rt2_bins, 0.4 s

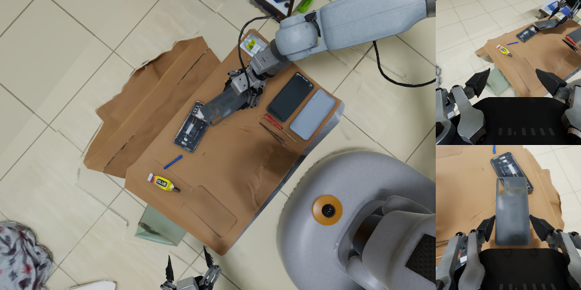R 548 -121 46, 22 53 -82, 92 -38 0, 72. L 417 306 162, 57 -45 -68, -61 -79 0, 92. Camera 476 66 966, 3 -5 -100, -83 -55 0

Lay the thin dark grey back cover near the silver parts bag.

0 143 96 125 128 128 149 92 128 128 128 128 128 128 0
